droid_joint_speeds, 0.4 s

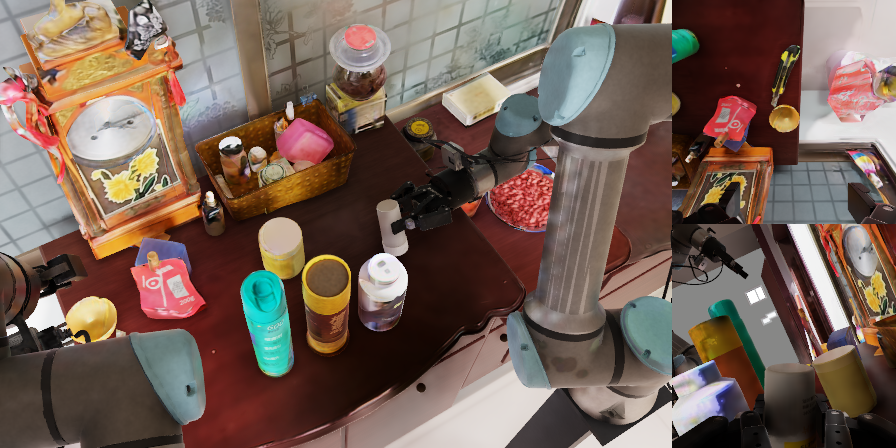R joints 62 -61 119 -58 -30 24, 416 -152 120, -4 100 0, 91 3 -41, 42. L joints 72 -125 112 -104 -82 -16, 381 402 427, 47 0 -88, 1 100 0, 87. Camera -98 252 1118, 47 -27 -84, -49 -87 0

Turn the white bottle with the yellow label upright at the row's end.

[-0.01, 0.00, 0.00, 0.02, -0.01, 1.54, 0.97, 0.00, 0.00, 0.00, 0.00, 0.00, 0.00, 0.00]
